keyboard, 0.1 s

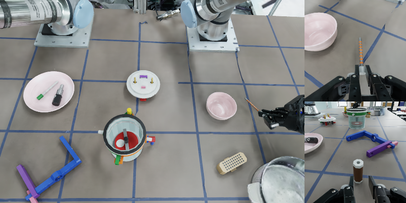R -563 743 197, 88 45 14, 16 0 -99, 31. L 479 748 394, -38 72 58, 83 0 55, 16. Camera 801, 5 86 50, 100 -5 0

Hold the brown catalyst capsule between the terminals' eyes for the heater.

R> d3 f1 w1 e1 z12 L> x16
